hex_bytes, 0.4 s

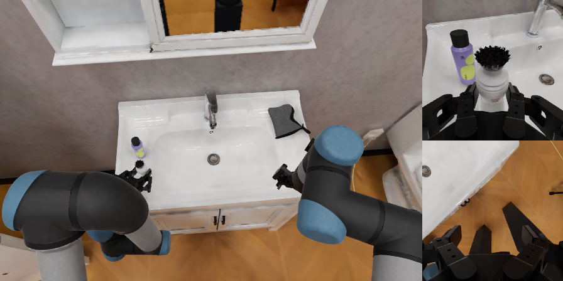R 222 714 215, -1 100 -2, 79 -1 -61, 85. L -259 975 389, 23 50 84, 97 0 -26, 38. Camera 1005, 0 88 47, 100 0 0

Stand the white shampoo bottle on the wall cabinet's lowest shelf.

8008008008008008000058207FD7F0800800800FFE
